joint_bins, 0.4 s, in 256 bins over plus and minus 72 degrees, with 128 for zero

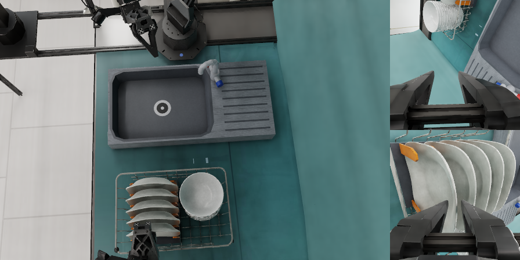R joints 56 -40 53 -35 59 -23, -117 -255 181, 0 60 -80, -3 80 60, 15. L joints -53 -36 22 50 84 22, -71 208 377, 27 -76 -60, -21 56 -80, 33. Camera 14 -285 1275, 2 29 -96, 100 -6 0

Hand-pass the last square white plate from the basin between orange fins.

130 127 126 129 133 128 82 128 128 128 128 128 128 142
